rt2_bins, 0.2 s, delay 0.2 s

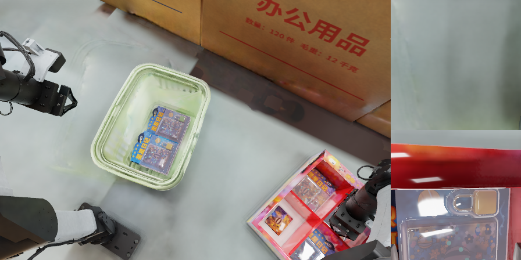R 339 -364 54, -26 -21 -94, -93 33 18, 74. L 229 421 237, 32 5 -94, 18 -98 1, 82. Camera 147 -5 783, 30 16 -94, 48 -87 0

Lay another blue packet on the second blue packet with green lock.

0 129 127 135 143 117 127 64 128 128 128 128 128 128 40
